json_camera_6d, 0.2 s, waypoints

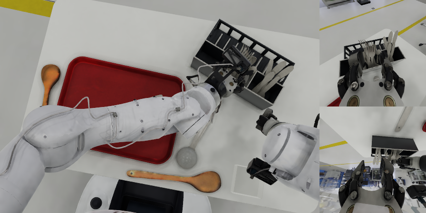R 293 43 770, 20 -16 97, -88 -46 11, 44. L 234 -115 852, 70 -56 45, 67 73 -14, 45. Camera 998, 0 -17 -99
{"right": {"position": [0.293, 0.043, 0.770], "rotation": [-0.426, 0.873, 0.236, -0.881, -0.459, 0.110], "gripper": 0.044}, "left": {"position": [0.234, -0.115, 0.852], "rotation": [0.254, -0.401, -0.880, 0.673, 0.727, -0.138], "gripper": 0.045}}

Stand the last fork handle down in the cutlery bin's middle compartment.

{"right": {"position": [0.293, 0.044, 0.770], "rotation": [-0.426, 0.873, 0.236, -0.881, -0.460, 0.110], "gripper": 0.045}, "left": {"position": [0.213, -0.102, 0.823], "rotation": [0.255, -0.401, -0.880, 0.671, 0.729, -0.138], "gripper": 0.045}}
